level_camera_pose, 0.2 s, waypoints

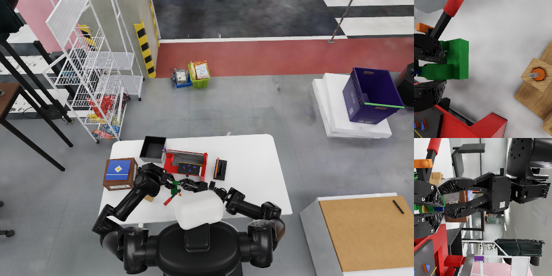R -159 1289 521, -95 -3 32, 32 -1 95, 7. L -204 1314 520, 43 90 5, -10 0 100, 26. Camera 1424, 0 84 55, 100 0 0
R460822380405497532532499595007 L449828380543590505490500600026

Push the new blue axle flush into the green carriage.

R460822380405497532532500595020 L449828380543590504490500600016
